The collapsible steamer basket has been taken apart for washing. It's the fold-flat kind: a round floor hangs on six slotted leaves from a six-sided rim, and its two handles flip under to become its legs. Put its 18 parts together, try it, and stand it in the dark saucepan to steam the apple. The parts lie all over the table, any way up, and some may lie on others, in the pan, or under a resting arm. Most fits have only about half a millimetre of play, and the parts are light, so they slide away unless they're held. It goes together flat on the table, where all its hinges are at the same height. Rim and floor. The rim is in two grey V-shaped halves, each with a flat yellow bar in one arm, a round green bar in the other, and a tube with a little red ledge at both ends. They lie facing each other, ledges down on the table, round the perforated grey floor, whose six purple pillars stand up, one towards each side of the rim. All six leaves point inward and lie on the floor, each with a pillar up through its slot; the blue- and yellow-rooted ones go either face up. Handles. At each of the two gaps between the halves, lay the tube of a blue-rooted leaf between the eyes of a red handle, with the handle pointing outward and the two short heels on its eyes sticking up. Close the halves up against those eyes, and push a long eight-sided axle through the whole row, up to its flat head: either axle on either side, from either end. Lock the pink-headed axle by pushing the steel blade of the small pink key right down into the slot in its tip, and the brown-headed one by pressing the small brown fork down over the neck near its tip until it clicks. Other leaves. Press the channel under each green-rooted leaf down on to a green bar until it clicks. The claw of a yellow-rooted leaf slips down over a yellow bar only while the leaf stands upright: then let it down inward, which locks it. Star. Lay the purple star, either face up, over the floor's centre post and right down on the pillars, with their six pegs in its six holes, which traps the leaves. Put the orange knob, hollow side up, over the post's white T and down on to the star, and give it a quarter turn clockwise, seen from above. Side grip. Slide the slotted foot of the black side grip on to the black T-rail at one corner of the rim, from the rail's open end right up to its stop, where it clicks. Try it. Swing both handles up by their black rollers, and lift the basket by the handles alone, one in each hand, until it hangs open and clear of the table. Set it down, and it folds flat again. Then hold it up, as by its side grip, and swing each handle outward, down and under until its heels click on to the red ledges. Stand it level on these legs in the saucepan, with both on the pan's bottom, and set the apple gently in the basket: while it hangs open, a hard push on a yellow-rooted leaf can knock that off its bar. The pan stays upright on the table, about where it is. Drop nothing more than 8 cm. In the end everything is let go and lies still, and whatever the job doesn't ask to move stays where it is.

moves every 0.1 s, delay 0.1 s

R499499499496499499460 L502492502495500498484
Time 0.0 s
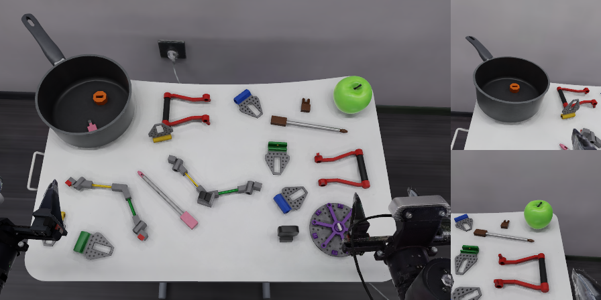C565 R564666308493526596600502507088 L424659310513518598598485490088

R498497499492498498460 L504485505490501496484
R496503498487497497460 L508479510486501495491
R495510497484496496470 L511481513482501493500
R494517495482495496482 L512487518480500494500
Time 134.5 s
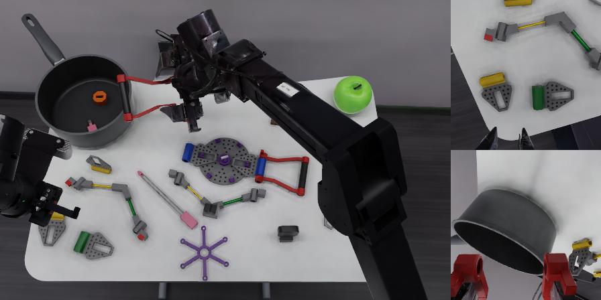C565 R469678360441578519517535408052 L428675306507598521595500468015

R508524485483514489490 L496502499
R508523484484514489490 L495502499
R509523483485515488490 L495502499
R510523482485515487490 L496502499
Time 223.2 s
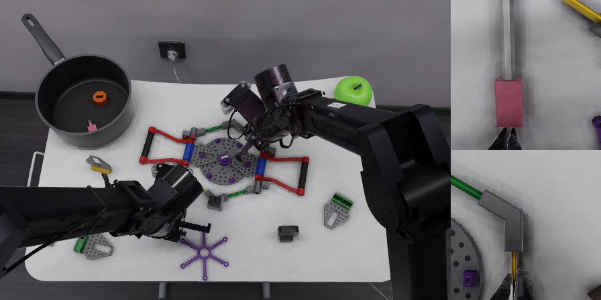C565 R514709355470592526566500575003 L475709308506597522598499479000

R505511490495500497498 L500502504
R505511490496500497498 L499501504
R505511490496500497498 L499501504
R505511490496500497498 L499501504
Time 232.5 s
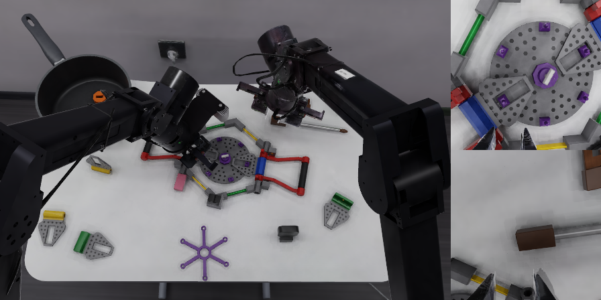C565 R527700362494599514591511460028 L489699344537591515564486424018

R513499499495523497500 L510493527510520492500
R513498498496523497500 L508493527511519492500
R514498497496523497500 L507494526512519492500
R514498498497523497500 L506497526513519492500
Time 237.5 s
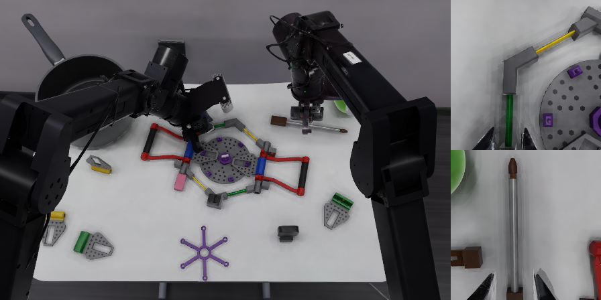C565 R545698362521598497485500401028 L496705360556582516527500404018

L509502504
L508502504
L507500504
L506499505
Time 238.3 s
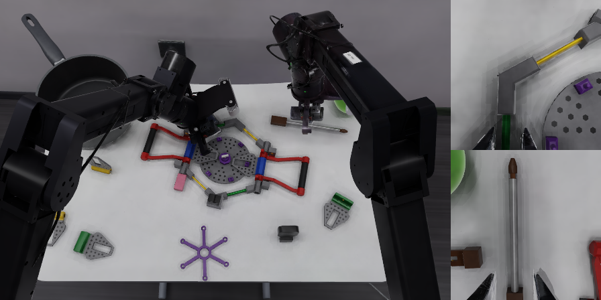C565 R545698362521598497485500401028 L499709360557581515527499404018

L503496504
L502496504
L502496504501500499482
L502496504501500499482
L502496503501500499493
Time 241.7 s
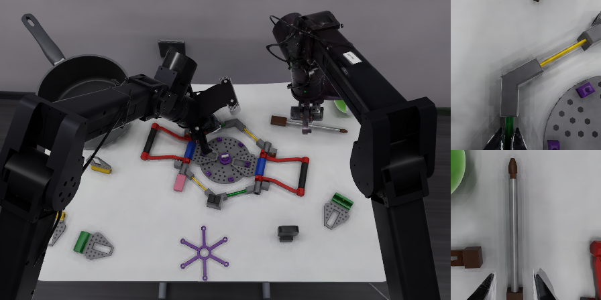C565 R545698362521598497485500401028 L499709361557581516528499404006

L493512493497500504495
L494512493497499504495
L493512493496499504495
L494512493497500504495
L493512493497500504495
L493512493497499504495
L494512493497499504495
L494512494497499504495
R503510501 L493512494497500504495
R504517502 L493512493497500504495
R504520504 L493512493497499504495
R504517504500500501500 L494512493496499504495
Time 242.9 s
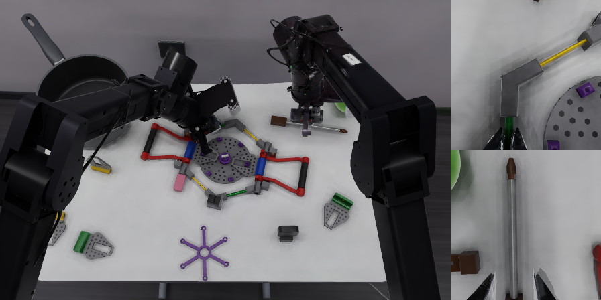C565 R545701362521598497484501401028 L499709361557581516528499404006

R504516501 L494512494497499504495
R503515500 L493512493497500504495
R501514500 L493512493497500504495
R500513500 L494512493497499504495
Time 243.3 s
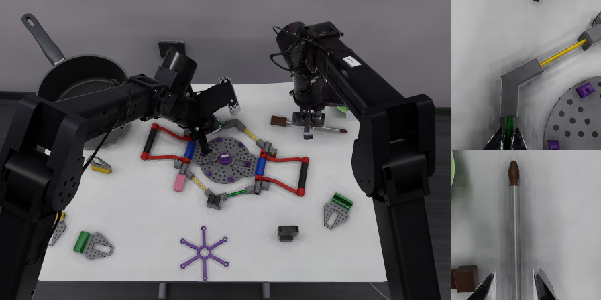C565 R547705363521598497484501401028 L499709361556581516528499404006

R501511500 L494512493497499504495
R501511500 L493512494497500504495
R502512500 L493512493497500504495
R501511500 L493512493497499504495
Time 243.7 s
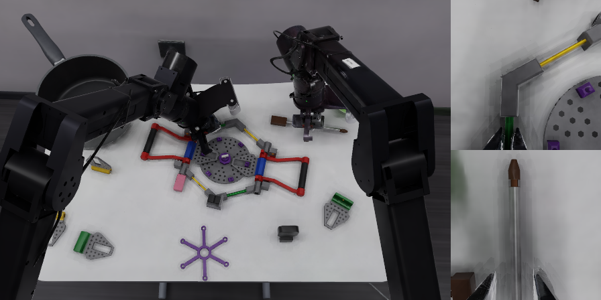C565 R547707363521598498484501401028 L499709361557581516528499404006

R500509500 L493512493496499504495
R500506499 L494512494497499504495
R500505499 L494512493497500504495
R500505499 L493512494497500504495
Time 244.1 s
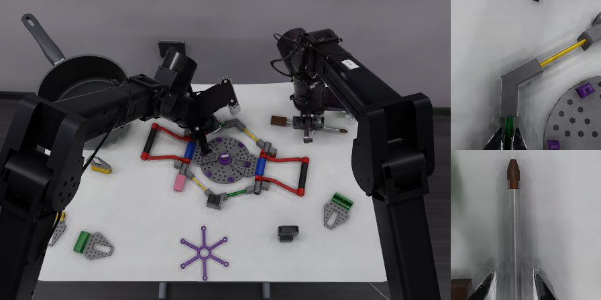C565 R547709362521598497484500401028 L499709361557581516528499404006

R499504500500500501472 L493512493497500504495
R499504500500500501472 L494512493497499504495
R499503500500500501485 L494512493497499504495
R499503501500500501494 L493512494497499504495
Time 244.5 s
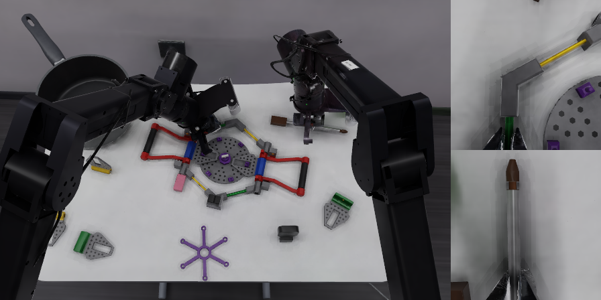C565 R548709362521598497484500401007 L499709361556581516528499404006

R499503501500500501494 L493512494497500504495
R499503500500500501494 L493512493497500504495
R499503501 L494512493497499504495
R499503501 L494512493497499504495
R499503500 L493512494497500504495
R499503500 L493512494497500504495
R499503501 L494512493497499504495
R499503501 L494512493496499504495
R499503500 L493512494497499504495
R499502500 L493512493497500504495
R499503501 L494512493497500504495
R499503501 L494512493497499504495
R499502500 L493512493497499504495
R499502500 L493512494497500504495
R499503501 L494512494497500504495
R499503501 L493512493497499504495
R499502500 L493512493497499504495
R499502500 L493512493497499504495
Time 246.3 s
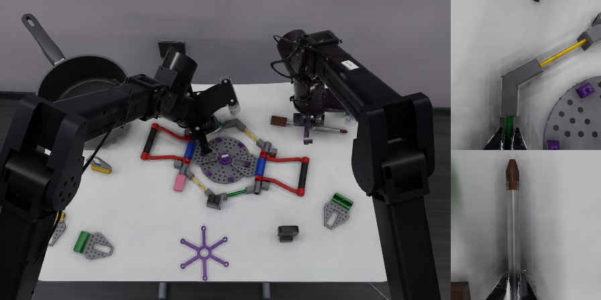C565 R548709362521598497484501401007 L499709361557581515528499404006

R499503501 L493512494497500504495
R499503501 L493512494497500504495
R499502500 L493512493497499504495
R499502500 L493512493497499504495
R499503501 L493512494497499504495
R499503501 L493512493497500504495
R499503500 L493512493497500504495
R499503500 L493512493497499504495
R499502501 L493512493496499504495
R499495500 L493512493497500504495
R499488500 L493512493497500504495
R496475498499498501494 L493512493497499504495
R493465497500496501494 L493512494497499504495
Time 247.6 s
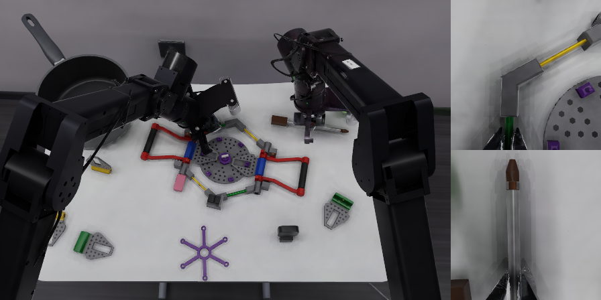C565 R548705362521598497485500401007 L499709361556581516528499404006

R483460489500489501494 L494512494497499504495
R473459482500483501494 L493512493497500504495
R468467477499479501494 L493512493497500504495
R469475476499478500494 L493512494497499504495
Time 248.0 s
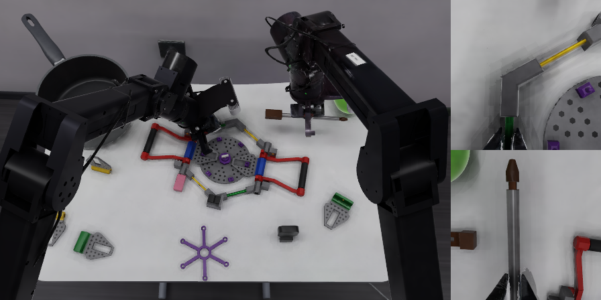C565 R539690357520598502502501400007 L499709361556581516528499404006

R472483476499478500494 L493512493496499504495
R474486478500479500494 L493512493497499504495
R485492489500486500494 L494512493497500504495
R485495488501486500494 L493512494497500504495
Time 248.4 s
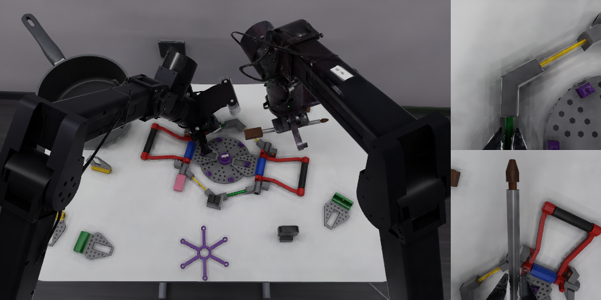C565 R529683347519598505527500404007 L499709361556581516528499404006

R482496481501483500494 L493512493497499504495
R477494476501479500494 L493512493496499504495
R473496476501477501494 L493512494497499504495
R477500476501478501494 L493512493497500504495
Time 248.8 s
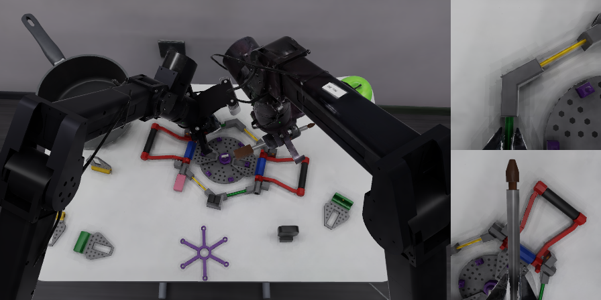C565 R522682338517598509549499413007 L499709361556581516528499404006

R480502475501479501494 L494512494497500504495
R481504475501479500494 L494512493497499504495
R482506475501478500494 L493512493497499504495
R483509473501478500494 L493512494497500504495
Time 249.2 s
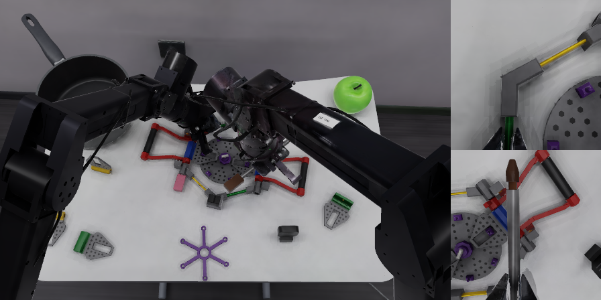C565 R516683327515598513570499429007 L499709361557581516528499404006

R484511473502478501494 L493512494497500504495
R486515474502478501494 L493512493497499504495
R487517474502478500494 L493512493496499504495
R490521475502480500494 L493512493497499504495
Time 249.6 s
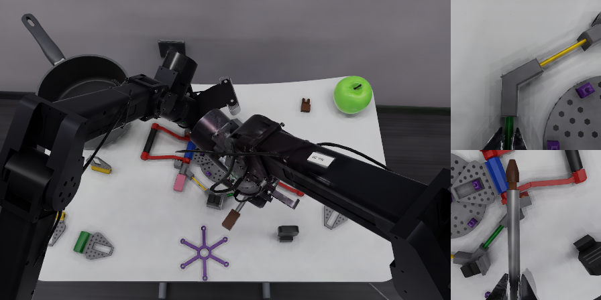C565 R512688314511598517587499451007 L499709361556581516528499404006

R492524475502481500494 L493512493497500504495
R494519483502486501494 L493512494497500504495
R496519490502490501494 L493512493497499504495
R497520494502493501494 L493512493496499504495
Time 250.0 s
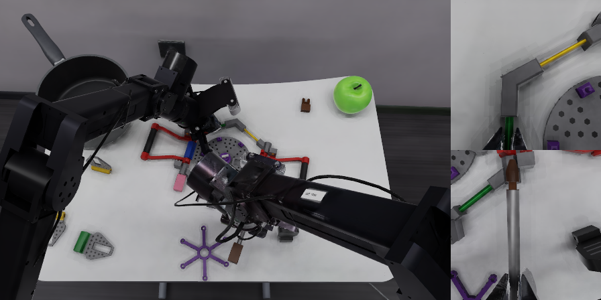C565 R511696305507598520595499469007 L499709361556581516528499404006

R499521494502494501494 L493512494497499504495
R498519496501495501494 L493512493497500504495
R498516496501496501494 L493512494497500504495
R497513497501496501494 L493512494497499504495
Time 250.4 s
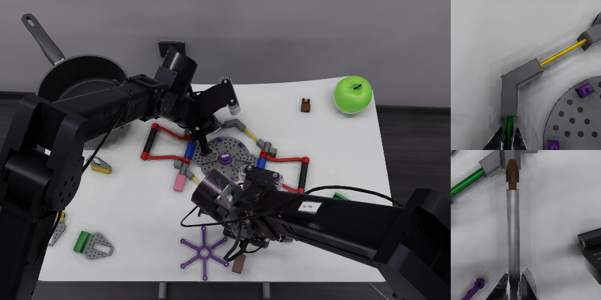C565 R512702303505598521596500474007 L499709361556581516528499404006

R498511497500497500494 L493512493496499504495
R498510499 L493512494497499504495
R499511500 L493512493497500504495
R499511501 L493512494497500504495
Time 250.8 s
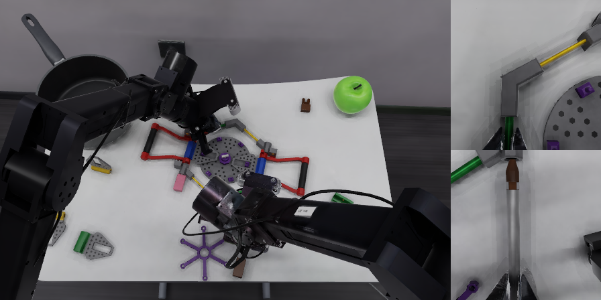C565 R512705302505598521597500476007 L499709361556581516528499404006

R498511501 L493512494497499504495
R498508501 L494512493497499504495
R498505500 L493512494497499504495
R499503500 L493512494497500504495
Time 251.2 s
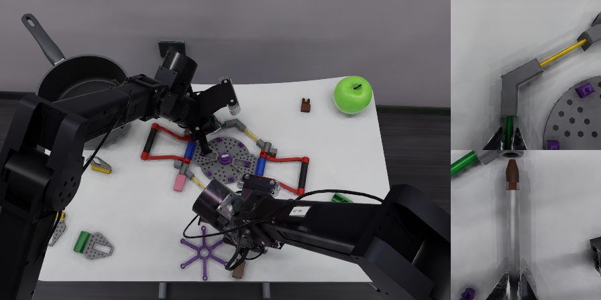C565 R512707302505598521597500476007 L499709361556581516528499404006

R499503500 L493512494497500504495
R499503501 L493512493497499504495
R499503501 L493512493497499504495
R499503500 L493512494497499504495
R499503500 L493512494497500504495
R499503501 L493512493497500504495
R499503501 L493512493497499504495
R499503500 L493512493496499504495
R498503500 L493512494497499504495
R499503500 L493512494497500504495
R499503501 L493512494497500504495
R499503501 L493512493497499504495
R499503500 L493512493497499504495
R498503500 L493512494497499504495
R499503501 L493512494497500504495
R499503501 L493512494497500504495
R499503500 L493512494497499504495
R498503500 L493512493496499504495
R499503501 L493512493497499504495
R499503501 L493512494497500504495
R499503501 L493512494497500504495
R498503500 L493512493497499504495
R498503500 L493512493497499504495
R499504500 L493512494497499504495
R498505500 L493512494497500504495
R498504500 L493512494497500504495
R499504500 L493512493497499504495
R499503500 L493512493496499504495
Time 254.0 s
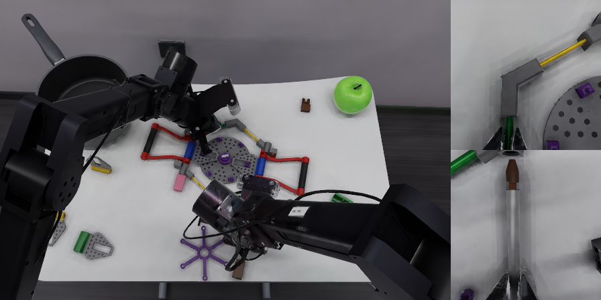C565 R512708302505598522597500476007 L499709361556581515528499404006

R499503501 L493512494497499504495
R499503500 L493512493497500504495
R499503500 L493512494497500504495
R499503501 L493512494497499504495
R499503501 L493512494497499504495
R499503500 L493512494497499504495
R499503500 L493512494497500504495
R499503500 L493512494497500504495
R499503500 L493512494497499504495
R499503501 L493512494497499504495
R499503500 L493512494497499504495
L493512494497500504495
L493512494497500504495
L493512493497499504495
L493512494497499504495
L493512494497499504495
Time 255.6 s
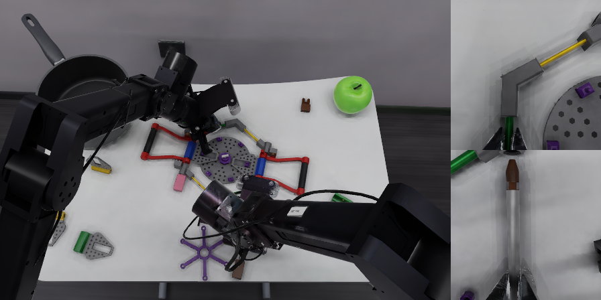C565 R512708302505598521597500476007 L499709361557581515527499404006

L493512494497500504495
L493512494497499504495
R500500500500500501508 L493512493497499504495
R500499501 L493512494497499504495
L493512494497500504495
L493512494497500504495
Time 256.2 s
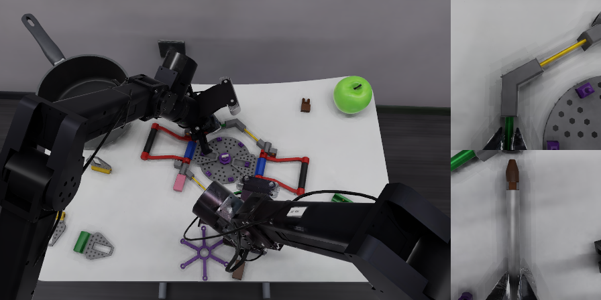C565 R512709302505598522597500476008 L499709361556581515527499404006

R499498503 L493512493497499504495
R500498506 L493512493497499504495
R501499508 L493512494497499504495
R501499507 L493512494497499504495
R501500507 L493512494497500504495
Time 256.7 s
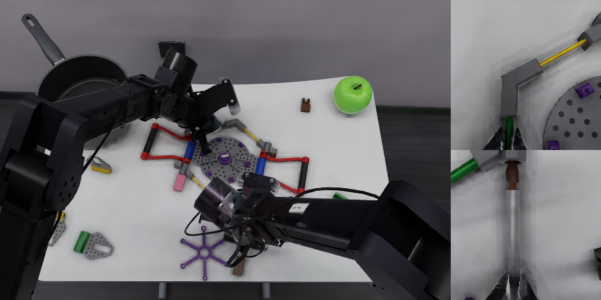C565 R512708304504597522597501476008 L499709361557581515527499404006

R501500507 L493512494497500504495
R502500508 L493512493497499504495
R501500508 L493512493497499504495
R501500508 L493512494497499504495
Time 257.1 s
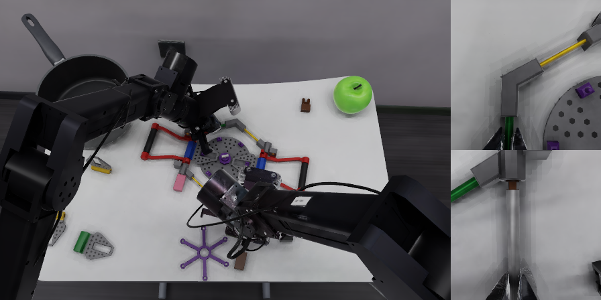C565 R513708307504597522597501476008 L499709361557581515527499404006

R501500506 L493512494497500504495
R501500506 L493512494497500504495
R500500507 L493512493497499504495
R501500508 L493512493497499504495
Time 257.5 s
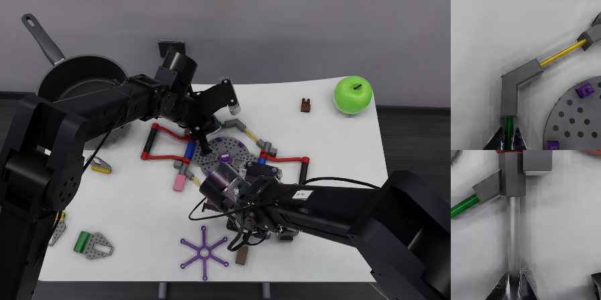C565 R513708309504597522597501476008 L499709361557581515527499404006

R501500508 L493512494497499504495
R501500506 L493512494497499504495
R501500505 L493512494497500504495
R501500506 L493512493497500504495
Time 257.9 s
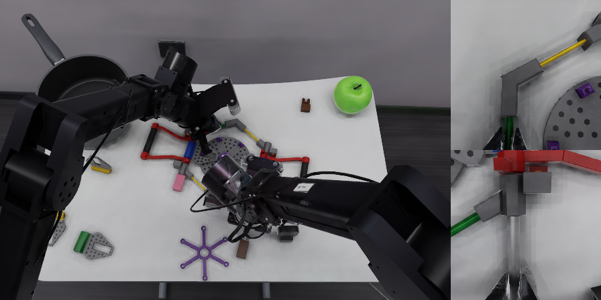C565 R514708312504597522597501477008 L499709361557581516527499404006

R501500508 L493512493497499504495
R501500508 L493512494496499504495
R501500507 L493512494497499504495
R501500507 L493512493497500504495
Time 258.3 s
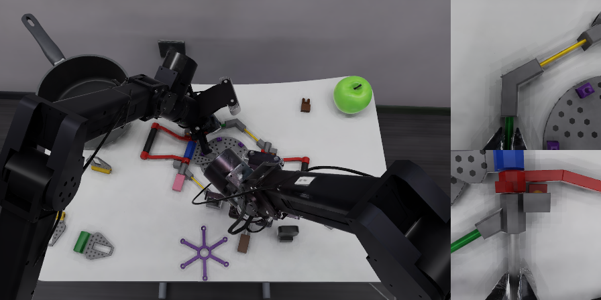C565 R514708315504597522597501476008 L499709361556581515527499404006

R501500508 L493512494497500504495
R501500508 L493512494497499504495
R501500507 L493512493497499504495
R501500507 L493512494497499504495
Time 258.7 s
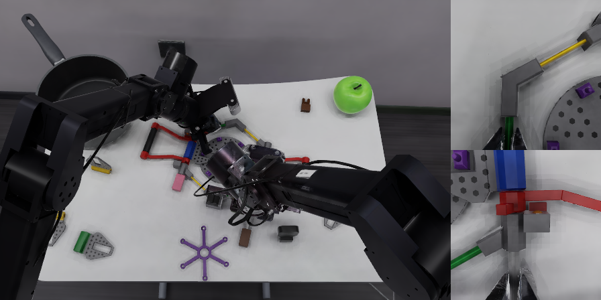C565 R515708317504598521597501477008 L499709361557581515528499404006

R501500508 L493512493497500504495
R500499505 L493512493497500504495
R499500502 L493512493497499504495
L493512493497499504495
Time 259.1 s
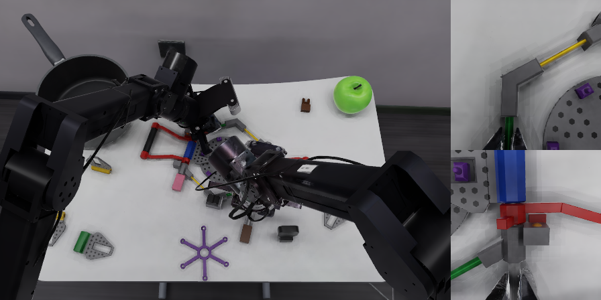C565 R515708319504598521597501477008 L499709361557581516528499404006

L493512493497500504495
L493512493497500504495
L493512493497499504495
L493512493496499504495
L493512493497499504495
L493512493497500504495
L493512494497500504495
L493512493497500504495
L493512493496499504495
L493512493496499504495
L493512493496499504495
L493512493497500504495
L493512493497500504495
L493512493497500504495
L493512493497499504495
L493512494496499504495
L493511494497499504495
R500499500501500500522 L493511494497500504495
R500499500501500500522 L493512494497500504495
R502500500501500499514 L493512494497499504495
R504500498 L493511494497499504495
